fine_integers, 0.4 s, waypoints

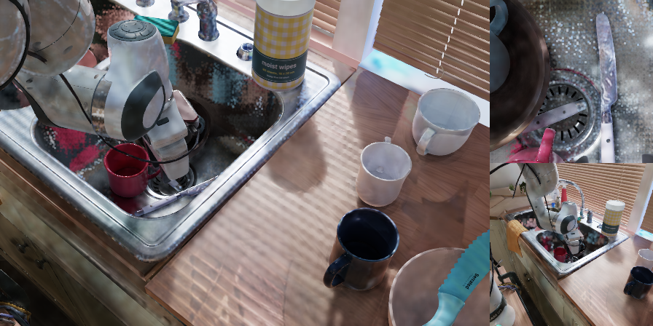R 471 114 -84, 0 1 -100, -37 -93 -1, 44. Camera 75 -394 716, 50 38 -78, 61 -79 0
47075,11449,-8412,-30792,5887,-2,4367

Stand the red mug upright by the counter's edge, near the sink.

42426,16470,-5814,-29638,5549,904,4550
